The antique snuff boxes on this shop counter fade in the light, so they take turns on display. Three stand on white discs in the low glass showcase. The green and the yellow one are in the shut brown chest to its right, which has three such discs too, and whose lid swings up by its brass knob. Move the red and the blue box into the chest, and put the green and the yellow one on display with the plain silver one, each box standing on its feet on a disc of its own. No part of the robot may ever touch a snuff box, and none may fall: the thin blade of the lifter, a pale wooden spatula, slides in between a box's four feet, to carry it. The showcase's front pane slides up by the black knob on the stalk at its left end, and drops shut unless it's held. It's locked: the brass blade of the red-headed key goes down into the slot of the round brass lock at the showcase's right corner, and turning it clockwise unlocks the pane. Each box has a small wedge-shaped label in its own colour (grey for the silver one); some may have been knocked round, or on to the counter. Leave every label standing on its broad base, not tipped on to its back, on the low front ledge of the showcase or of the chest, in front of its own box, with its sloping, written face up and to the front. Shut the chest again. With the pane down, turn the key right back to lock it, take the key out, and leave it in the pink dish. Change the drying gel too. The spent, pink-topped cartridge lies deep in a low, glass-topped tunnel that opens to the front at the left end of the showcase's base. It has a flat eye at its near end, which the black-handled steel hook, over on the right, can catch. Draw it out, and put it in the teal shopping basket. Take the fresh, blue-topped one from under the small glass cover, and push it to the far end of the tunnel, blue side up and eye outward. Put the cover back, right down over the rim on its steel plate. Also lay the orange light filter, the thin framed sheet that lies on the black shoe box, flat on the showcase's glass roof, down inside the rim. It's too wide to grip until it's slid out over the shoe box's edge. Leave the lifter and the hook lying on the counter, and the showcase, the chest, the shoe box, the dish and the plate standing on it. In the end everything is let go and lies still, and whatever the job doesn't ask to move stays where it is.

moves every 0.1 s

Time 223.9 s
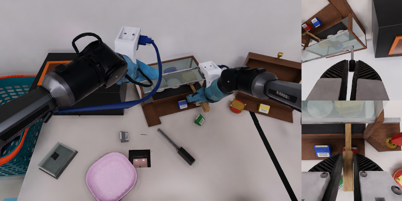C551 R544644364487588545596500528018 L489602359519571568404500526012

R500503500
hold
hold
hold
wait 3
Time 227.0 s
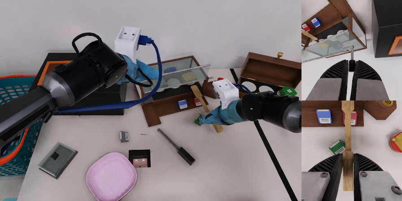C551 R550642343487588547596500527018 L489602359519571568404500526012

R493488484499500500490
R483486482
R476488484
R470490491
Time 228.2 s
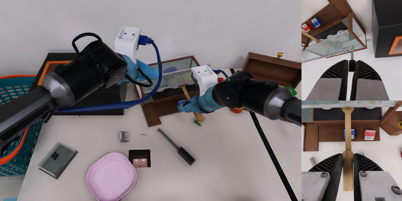C551 R533631347486587547596500527018 L489602359519571568404500526012

R495500518
R495501516
R495501515
R496501515
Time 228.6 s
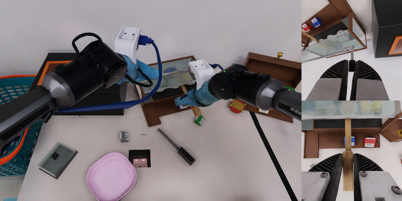C551 R532631352486587547596501527018 L489602359519571568404500526012

R496502515
R496502516
R495502516
R495501515
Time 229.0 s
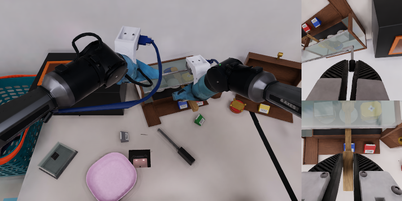C551 R531631357486587547596500527018 L489602359519571568404500526012

R495501515
R497502510
R499502506
R500502502
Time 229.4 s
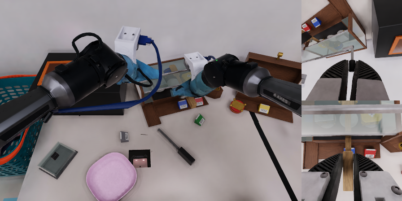C551 R530631360486587547596500527018 L489602359519571568404500526012

R500502501
R500502501
R500502502
R500502501
hold
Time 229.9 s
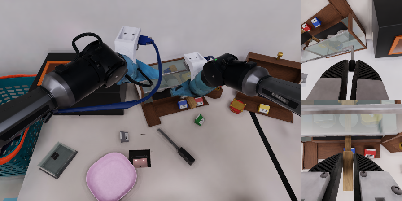C551 R530632360487588546596500527018 L489602359519571568404500526012

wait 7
R498502499
R496503498
R496503498
R497502498
R498502499
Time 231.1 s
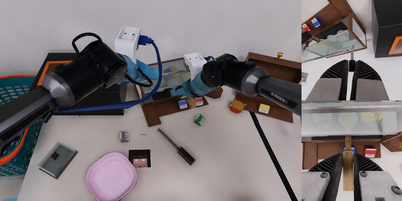C551 R530632360487588546596500527018 L489602359519571568404500526012

R498502499
R498502499
R498502499
R498501499
hold
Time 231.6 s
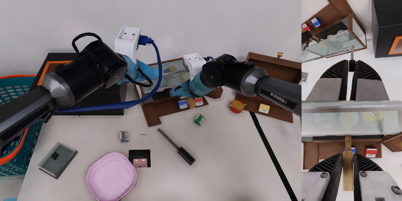C551 R529632360487588546596501527018 L489602359519571568404500526012

hold
hold
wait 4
R500502500
R501503500
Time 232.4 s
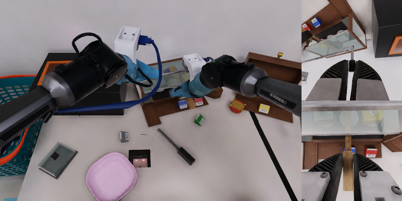C551 R529633360487588546596500527018 L489602359519571568404500526012

R501503500
hold
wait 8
R500501500500500499490
R500502500
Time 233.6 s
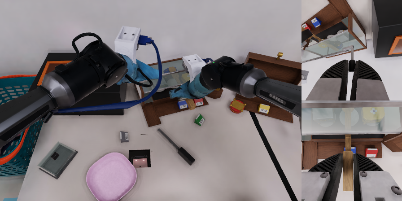C551 R529633360487588546596500527018 L489602359519571568404500526012

hold
hold
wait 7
R500501500
R500502500
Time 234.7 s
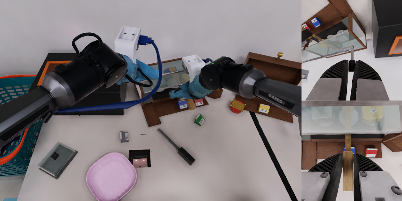C551 R529634360488588546596499527018 L489602359519571568404500526012

R500502500
hold
hold
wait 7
R501502497
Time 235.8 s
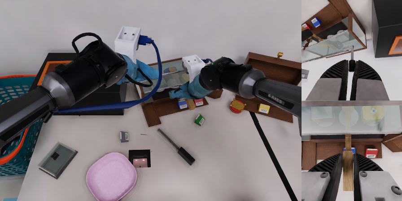C551 R529634360487588547596499527018 L489602359519571568404500526012

R501502495
R502502492
R503501490
R504501489
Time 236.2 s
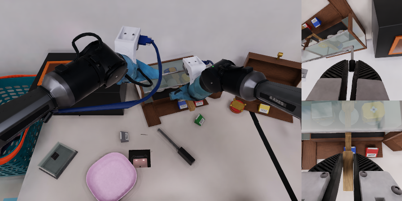C551 R529634359487587547596500527018 L489602359519571568404500526012

R504501489
R504501489
R504501489
R504501489
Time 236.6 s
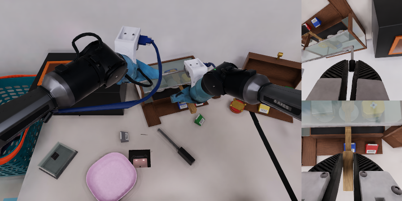C551 R530634357487587547596500527018 L489602359519571568404500526012

R504501489
R504501488
R504501488
R504500489
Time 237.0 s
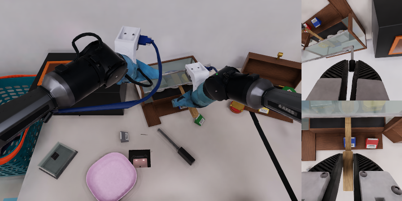C551 R531636353488588546596499527018 L489602359519571568404500526012

R503499490
R502495492
R502493493
R502492492
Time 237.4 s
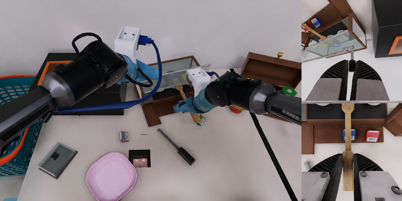C551 R533637349489589544596499527018 L489602359519571568404500526012

R503492491
R503492488502500501490
R504492486
R504493485
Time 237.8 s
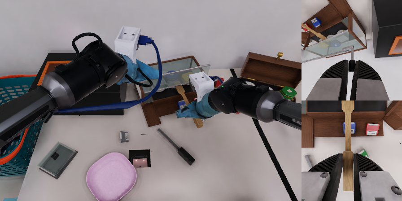C551 R534637344489589544596499527018 L489602359519571568404500526012

R505493485
R502493491
R500492497
R499492502
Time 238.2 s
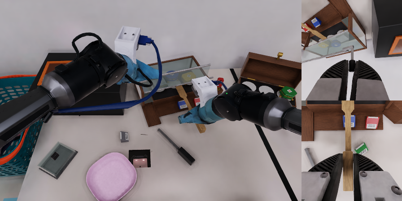C551 R535637340489589544596498527018 L489602359519571568404500526012

R499492503
R499493503
R499493503
R499494502
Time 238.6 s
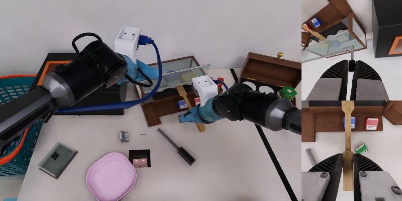C551 R535636340488589545596499527018 L489602359519571568404500526012

R500496502
R500498501
hold
hold
R499505506
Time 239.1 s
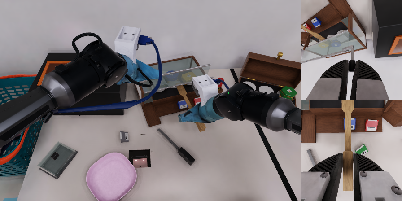C551 R534636340488588546596499527018 L489602359519571568404500526012

R498510511499500500490
R496514515
R496516517498499500490
R495514518
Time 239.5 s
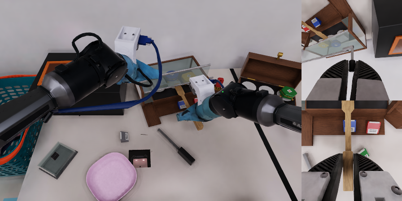C551 R534640344488589545596498528018 L489602359519571568404500526012

R495513517498500500490
R494511516
R495509515
R496507514
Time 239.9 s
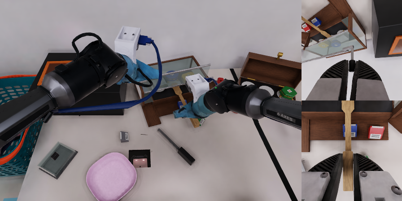C551 R532643349488589544596499528018 L489602359519571568404500526012

R496505513
R496503515
R494502517
R494501519
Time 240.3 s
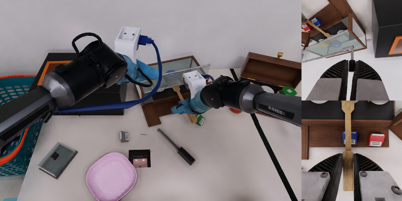C551 R531643353488589544596498529018 L489602359519571568404500526012

R494501519
R495501518
R495500520
R496501519
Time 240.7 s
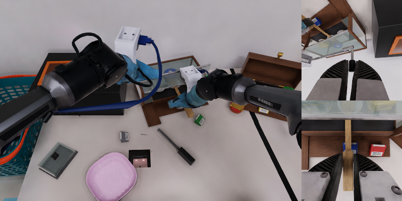C551 R529644359488589544596499529018 L489602359519571568404500526012

R495500519
R497500513
R499500506
R500498501499500501490
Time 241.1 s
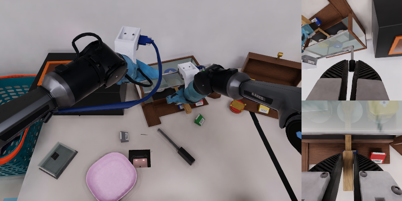C551 R528643363488589544596499529018 L489602359519571568404500526012

R499495501500500501490
R499491501501500502490
R500486501503501502490
R499488500502501502490
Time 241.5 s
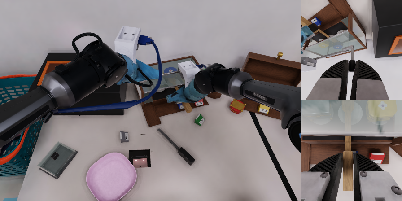C551 R528641363487588545596499529018 L489602359519571568404500526012

R500492500
R500497500
hold
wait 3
R502499494
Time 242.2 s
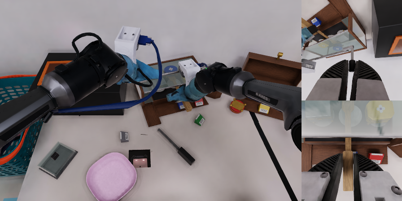C551 R528640363487588546596499529018 L489602359519571568404500526012

R504499488
R505500484
R505501483
R504500483
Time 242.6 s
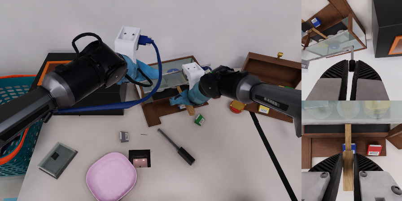C551 R530640358487588545596500527018 L489602359519571568404500526012

R504500483
R505499479
R506499475
R507500473
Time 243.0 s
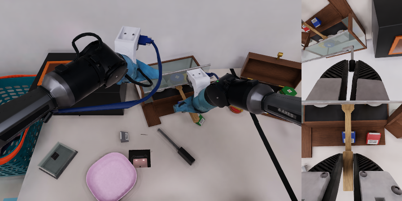C551 R533640350487588545596500527018 L489602359519571568404500526012

R508500472
R508500472
R507500471
R507500473
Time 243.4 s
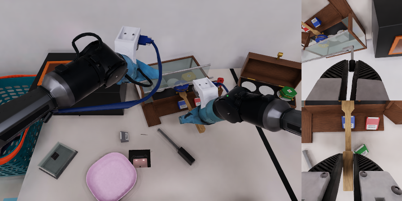C551 R536639340487588545596500527018 L489602359519571568404500526012

R506500474
R504500484
R501500493
hold
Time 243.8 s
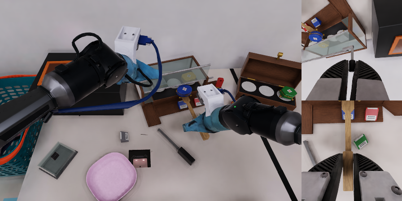C551 R537639335487588546596500526018 L489602359519571568404500526012

R498501500
R498501500
R498501500
hold
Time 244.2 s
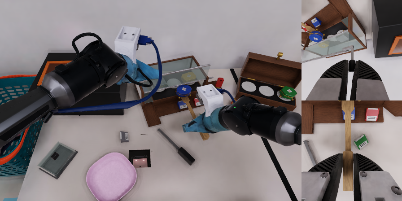C551 R537639335487588546596500527018 L489602359519571568404500526012

hold
hold
hold
hold
R510500489
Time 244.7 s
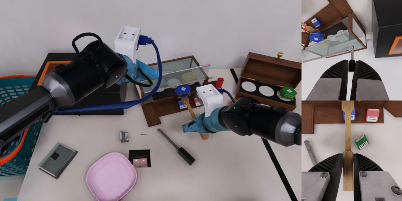C551 R537639334487587547596500528018 L489602359519571568404500526012

R519499478499501500490
R540497478499506500490
R557497485499510500490
R571498495498514499490
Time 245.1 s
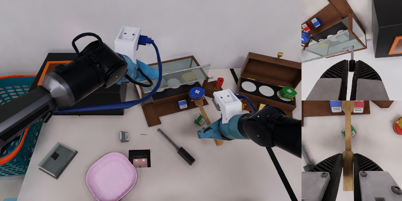C551 R550637329490587549598499522018 L489602359519571568404500526012

R575499500498516499490
R574500500498519500490
R573500498498521501490
R565502487498529501490
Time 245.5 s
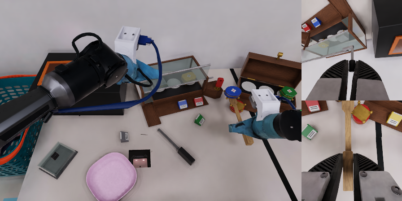C551 R574637329502587549600499499018 L489602359519571568404500526012

R558503477499535502490
R548505489499532502490
R543505505499526501490
R532505524499515500490
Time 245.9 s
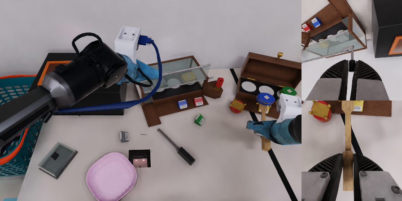C551 R589639326516588545595500467018 L489602359519571568404500526012

R524502538500508500490
R518500542501503500490
R516499540
R514500534
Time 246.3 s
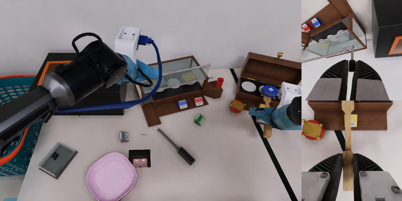C551 R595640338518588544593499464018 L489602359519571568404500526012

R512501530
R508501520
R505500511
R503503506
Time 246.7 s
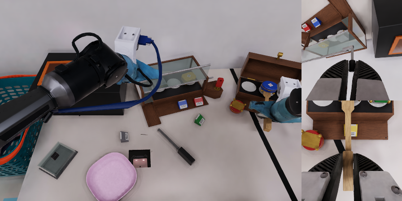C551 R597641343518588544593499464018 L489602359519571568404500526012

R502506504
R502507504499501501490
R502508503
R502506501
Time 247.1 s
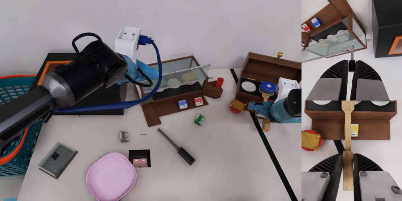C551 R597643344518589543593499464018 L489602359519571568404500526012

R502503502
R502501502
R502500502
R502500502
R502500502
R502500502
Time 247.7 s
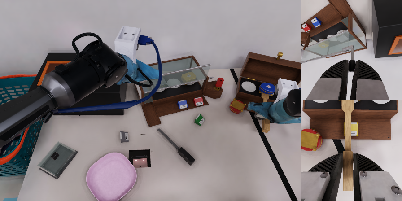C551 R597643344518589543593499464018 L489602359519571568404500526012

R502499502
hold
hold
hold
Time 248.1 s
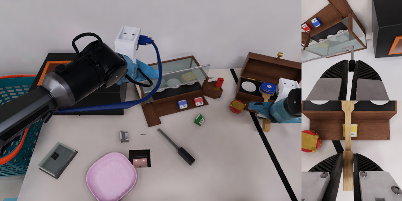C551 R598643344518589543593499464018 L489602359519571568404500526012

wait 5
R500502500
R500504500
R500503500
R500502499
R500502498
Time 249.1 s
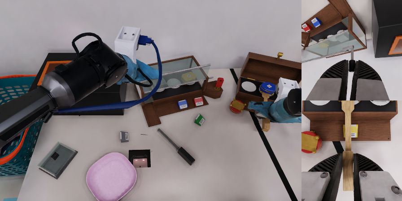C551 R598643344518588543593499463018 L489602359519571568404500526012

R500502498
R500502498
R499502498
R499502498
R499502498
R499502499
R499502499
R500501499
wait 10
R500502499
R500503499
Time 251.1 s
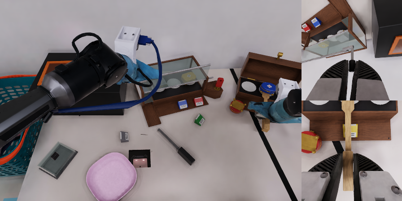C551 R598644344518589543593500463018 L489602359519571568404500526012

R500503499
hold
hold
hold
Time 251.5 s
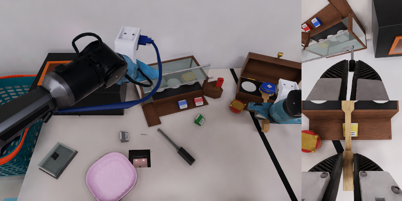C551 R598644344517589543593500463018 L489602359519571568404500526012

hold
hold
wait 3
R498500495
R495499491
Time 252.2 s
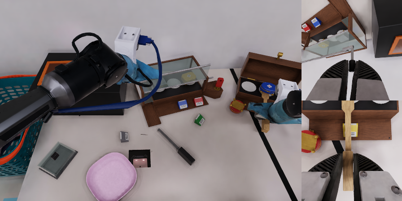C551 R598645344518588543593499463018 L489602359519571568404500526012

R492499483
R491498476
R490498473
R489498472
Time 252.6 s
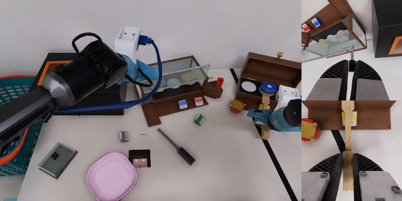C551 R595645337518589543593499463018 L489602359519571568404500526012

R490494475
R491490477
R494490485
R496493492
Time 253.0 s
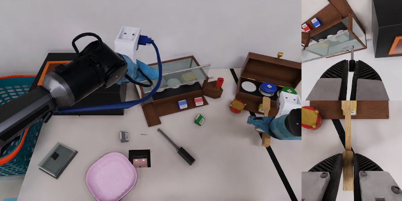C551 R593643330518589543593499463018 L489602359519571568404500526012

R498496497
R499496498
R499496499
R499496499
